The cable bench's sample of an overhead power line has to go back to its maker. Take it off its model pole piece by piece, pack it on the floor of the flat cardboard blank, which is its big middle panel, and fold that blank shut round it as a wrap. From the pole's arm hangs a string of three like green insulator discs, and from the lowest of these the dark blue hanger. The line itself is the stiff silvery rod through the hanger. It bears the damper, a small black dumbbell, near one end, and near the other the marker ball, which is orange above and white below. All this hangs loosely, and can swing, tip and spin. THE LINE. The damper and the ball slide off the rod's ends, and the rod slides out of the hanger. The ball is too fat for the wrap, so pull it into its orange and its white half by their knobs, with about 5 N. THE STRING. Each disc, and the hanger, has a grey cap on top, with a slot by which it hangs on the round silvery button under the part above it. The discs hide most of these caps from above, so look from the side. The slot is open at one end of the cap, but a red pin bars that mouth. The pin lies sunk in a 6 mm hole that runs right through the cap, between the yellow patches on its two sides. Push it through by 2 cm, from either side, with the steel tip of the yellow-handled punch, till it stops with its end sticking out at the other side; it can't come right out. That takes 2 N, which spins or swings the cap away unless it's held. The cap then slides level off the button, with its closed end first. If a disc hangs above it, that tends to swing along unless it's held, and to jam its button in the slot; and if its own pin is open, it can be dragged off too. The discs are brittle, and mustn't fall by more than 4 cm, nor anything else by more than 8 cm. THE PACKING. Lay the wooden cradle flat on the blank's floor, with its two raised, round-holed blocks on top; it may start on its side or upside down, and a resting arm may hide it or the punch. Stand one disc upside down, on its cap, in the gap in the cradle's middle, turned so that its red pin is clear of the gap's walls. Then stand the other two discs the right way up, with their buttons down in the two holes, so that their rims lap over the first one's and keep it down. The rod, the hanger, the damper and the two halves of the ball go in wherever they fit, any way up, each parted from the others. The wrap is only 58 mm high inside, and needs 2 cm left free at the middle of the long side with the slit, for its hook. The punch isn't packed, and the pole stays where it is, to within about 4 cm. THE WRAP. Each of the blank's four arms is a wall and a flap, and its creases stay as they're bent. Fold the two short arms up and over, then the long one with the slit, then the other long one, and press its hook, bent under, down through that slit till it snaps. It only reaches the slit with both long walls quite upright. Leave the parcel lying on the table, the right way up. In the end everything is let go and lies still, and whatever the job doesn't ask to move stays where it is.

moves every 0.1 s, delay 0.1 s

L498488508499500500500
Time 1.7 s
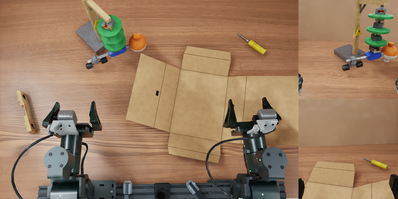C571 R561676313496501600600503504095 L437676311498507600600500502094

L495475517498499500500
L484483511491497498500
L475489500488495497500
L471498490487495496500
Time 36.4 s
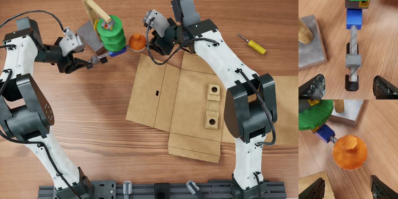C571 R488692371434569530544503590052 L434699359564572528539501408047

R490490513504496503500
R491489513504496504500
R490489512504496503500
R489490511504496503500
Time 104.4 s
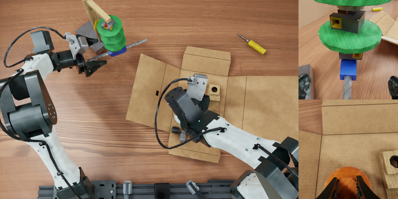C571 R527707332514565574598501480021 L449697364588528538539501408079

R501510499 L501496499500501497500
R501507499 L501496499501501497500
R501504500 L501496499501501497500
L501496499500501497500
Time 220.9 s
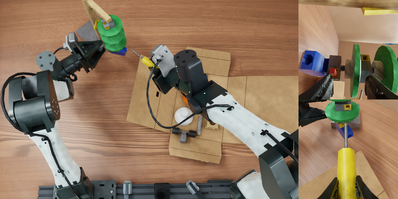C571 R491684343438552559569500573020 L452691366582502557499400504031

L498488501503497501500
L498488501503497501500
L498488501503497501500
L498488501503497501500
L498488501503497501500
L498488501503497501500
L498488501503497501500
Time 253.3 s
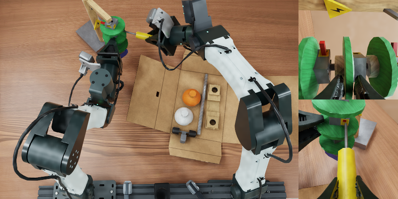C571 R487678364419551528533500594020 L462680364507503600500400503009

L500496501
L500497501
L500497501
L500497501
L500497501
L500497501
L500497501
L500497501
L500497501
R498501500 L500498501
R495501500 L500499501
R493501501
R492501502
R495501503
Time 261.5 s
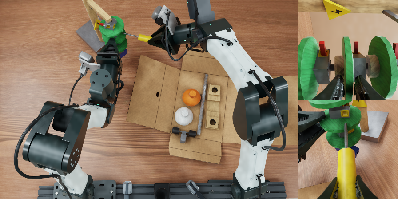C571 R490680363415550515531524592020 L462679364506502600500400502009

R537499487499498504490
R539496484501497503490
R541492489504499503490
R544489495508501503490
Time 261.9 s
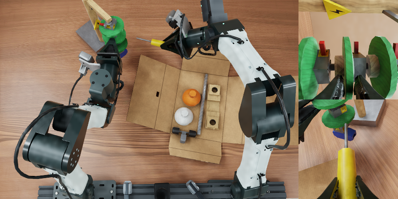C571 R500685362415551513533532589020 L462679364506502600500400502009

R546491499510502503490
R537491497508501502490
R536492497508501502490
R539494498508502502490
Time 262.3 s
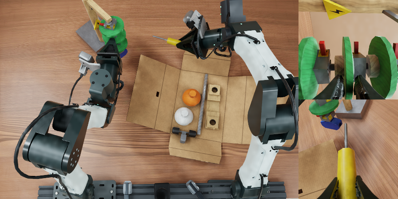C571 R513688364417552519537527589020 L462679364506502600500400502009

R544497498508503501490
R537494498507503501490
R536494498508502501490
R538497498508503501490
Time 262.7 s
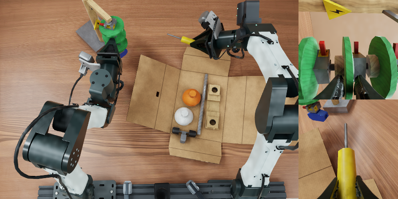C571 R524690367419553525542524587020 L462679364506502600500400502009

R542500499508503500490
R537499498506503501490
R536500499507503500490
R537504500506503500490
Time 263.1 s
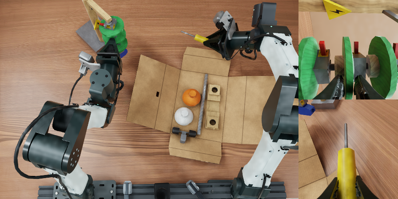C571 R537692369422553533548519586020 L462679364506502600500400502009

R541509501506504500490
R536509500504503500490
R536512500504503500490
R538512501504503500490
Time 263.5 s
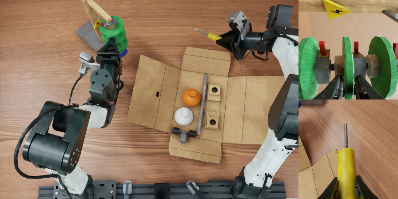C571 R547694371425553539553514584020 L462679364506502600500400502009

R542511503506504499490
R537506503506503500490
R538503505507503499490
R539502507508504499490
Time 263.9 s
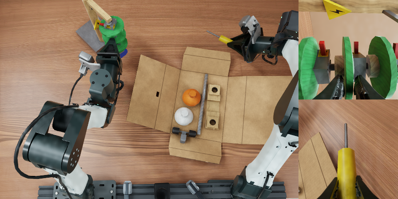C571 R559700372428554543558513580020 L462679364506502600500400502009

R543504508508504499490
R537503505507504499490
R538503505507504499490
R540502506507504499490
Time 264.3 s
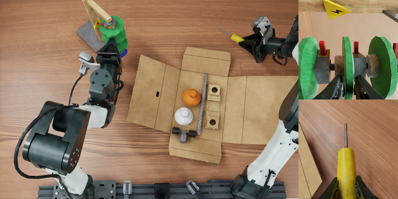C571 R570704375432554549563509577020 L462679364506502600500400502009

R544504508508504498490
R538503505507503499490
R534507504507503499490
R531509504507503499490
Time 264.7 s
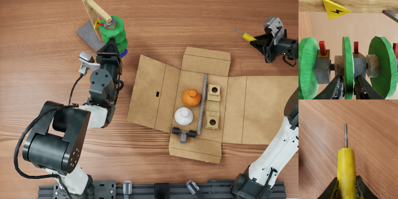C571 R582707378436554555567505574020 L462679364506502600500400502009

R525508502506502499490
R518511499504501500490
R512510499504500500490
R508510498504499500490
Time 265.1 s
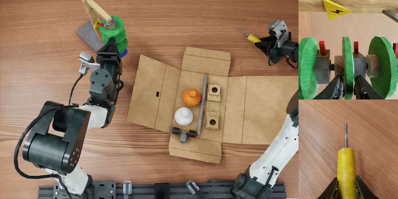C571 R587713380439554558570502572020 L462679364506502600500400502009

R507506497504499501490
R506505496503499501490
R506505495503499501490
R506506495503499501490
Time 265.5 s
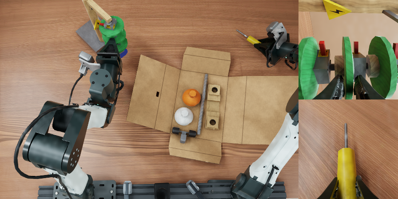C571 R588716380439554558569501572020 L462679364506502600500400502009

R506507495503499501490
R506508494502500502490
R506508494
R505507492
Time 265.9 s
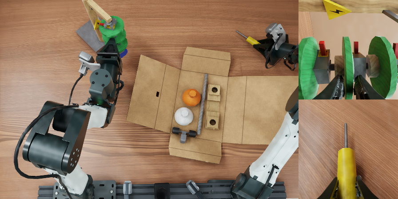C571 R588718381439554558569500572020 L462679364506502600500400502009

R505505491
R504504491
R504504491
R504504490
R504503490
R504503490
R504503490
R504503490
R504503490
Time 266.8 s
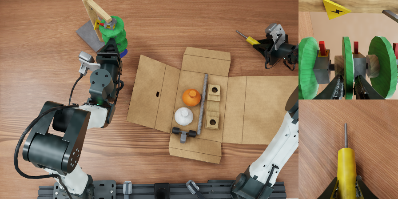C571 R588719381439554559569499572020 L462679364506502600500400502009

R503501492
R501499496
R498498498
R498498499
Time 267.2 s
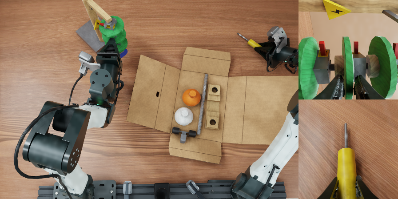C571 R590720379439553559570501572020 L462679364506502600500400502009

R499497499
R499497500
R499497500
R499497500
R499497500
R499497500
R499497500
R499498500
R500498500
R500498500
R500498500501499500532
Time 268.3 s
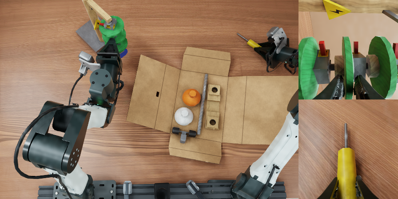C571 R589720379438552559569501572020 L462679364506502600500400502009

R500498500501500500532
R500498500501500500523
hold
R501498500
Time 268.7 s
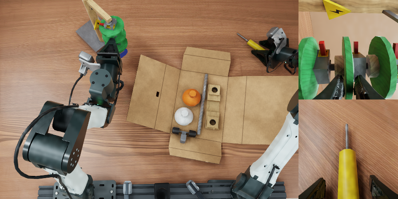C571 R589720379437551559569501573050 L462679364506502600500400502009

R501498501
R501498501
R502498501
R502498501
R502498501
R501486501
R501473501
R502461501
R504448505503501497500
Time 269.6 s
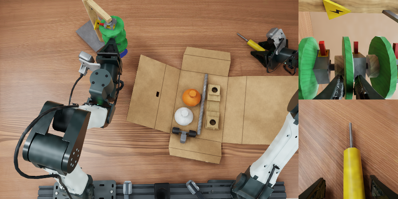C571 R588720378436551557569504573050 L462679364506502600500400502009

R492447507505498497500
R478452507506495498500
R467461505506493500500
R469472504504494500500
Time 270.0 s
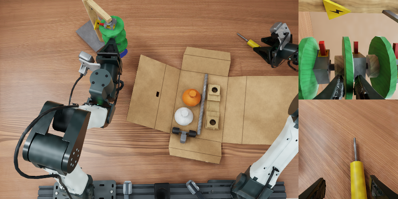C571 R586710377435551556567504574050 L462679364506502600500400502009

R464475500503493502509
R462477497502494503509
R455475497501493503500
R465476499501494502500
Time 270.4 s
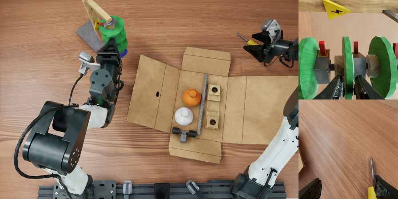C571 R575706376430549552562504579059 L462679364506502600500400502009

R465475499502494503505
R463476496501494503505
R456474495501493504500
R464476497501494503500
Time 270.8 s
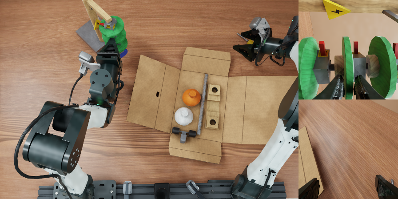C571 R565702375425547547556505583063 L462679364506502600500400502009

R465476497501494503500
R463477496501494504500
R456475495501493504500
R464477496501495503500
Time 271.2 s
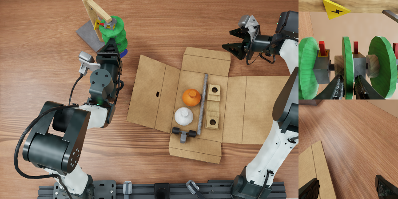C571 R554698375421544542549506587063 L462679364506502600500400502009

R465476495500495503509
R464476495500494504509
R456475494500493504500
R465478495501494503500
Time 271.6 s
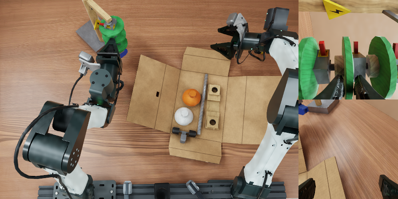C571 R543695373417541537543507590072 L462679364506502600500400502009

R465477495501494503505
R464476495501494504505
R456474494501493504500
R465476494500495503500
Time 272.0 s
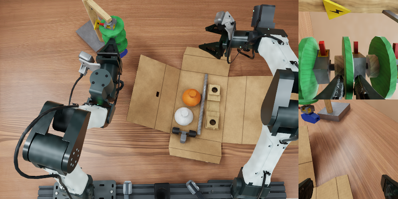C571 R532692372413538531536508593076 L462679364506502600500400502009

R465475494500495504500
R464473496501494504500
R457472494500493504500
R466474495501494503500
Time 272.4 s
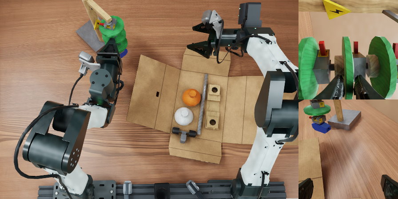C571 R521689370410536524530510595076 L462679364506502600500400502009

R466471499503495503509
R464468501504494504509
R456466499503493505500
R465472499502494504500
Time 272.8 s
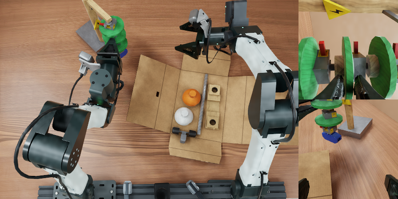C571 R510685369407533518523510597084 L462679364506502600500400502009

R466477498500494503505
R464477499500494503505
R456478498500493504500
R464488498498494503500
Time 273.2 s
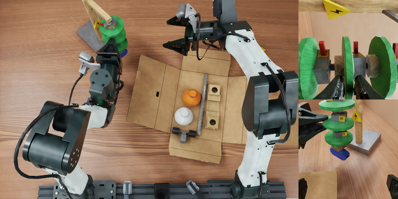C571 R500677367405529513515508599089 L462679364506502600500400502009

R465491498497495503500
R464490500498495503500
R460487499498494503500
R464488498498494502500
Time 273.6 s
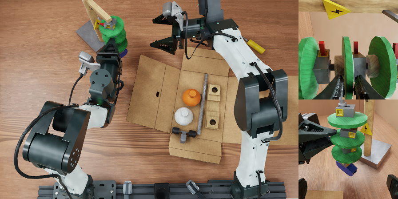C571 R489674366403525506509508599089 L462679364506502600500400502009

R469491500498496502506
R474494503498498501506
R476496504
R478497504
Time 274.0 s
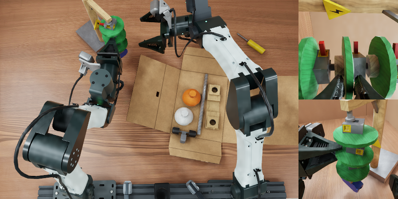C571 R481671365403523501503509600094 L462679364506502600500400502009

R480497504499500500500
R482498505
R483498505
R483499505499500499500
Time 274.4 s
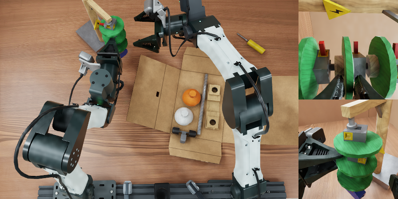C571 R477671365402522500502509600094 L462679364506502600500400502009

R483499505
R486499504
R488501503
R491501504
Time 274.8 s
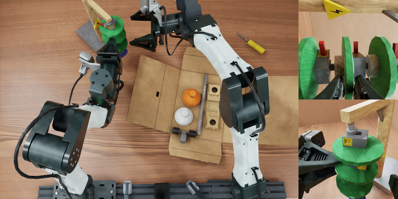C571 R475670366402521499501509600094 L462679364506502600500400502009

R491501504
R491501504
R492501503
R492502503
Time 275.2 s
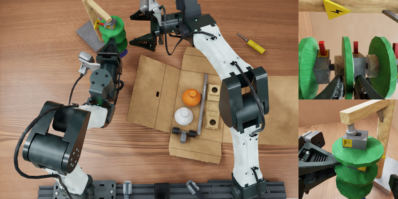C571 R474670366402521499500509600094 L462679364506502600500400502009

R492502503
R492502503
R492502503
R493501502
R496501502
R498500502
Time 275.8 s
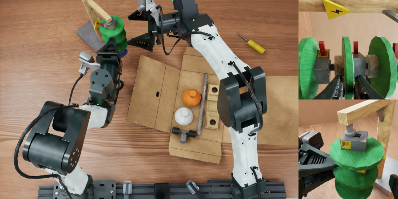C571 R473670366403522499501510600094 L462679364506502600500400502009

hold
hold
hold
hold
hold
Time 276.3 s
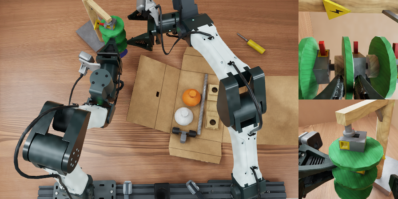C571 R472670367403523499502510599094 L462679364506502600500400502009

hold
hold
R494500501500502500500
R489500502500504499500
R486501502500505498500
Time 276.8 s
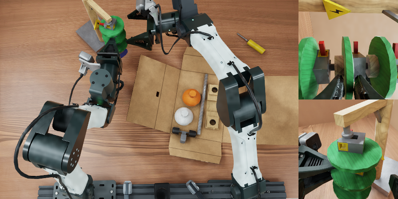C571 R471670367403523501503509600094 L462679364506502600500400502009

R487504501498505497500
R490504502499505497500
R495502503499505498500
R496501504500505499500
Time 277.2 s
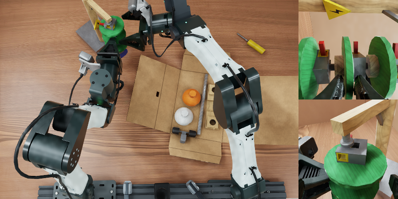C571 R467670367403525504507510599094 L462679364506502600500400502009

R495501503500505499500
R494503502499504498500
R493504500499504498500
R496503501499503499500
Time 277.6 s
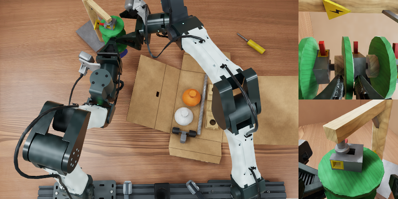C571 R465670369404526508511509599094 L462679364506502600500400502009

R499502501
R502502501
R502502501
R502502500
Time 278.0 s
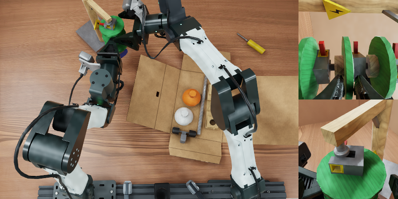C571 R463670369404527509512510599094 L462679364506502600500400502009

R502502500
R502502500
R502502500
R502502500
R502502500
R502502500
R502502500
R502502499
R502503499
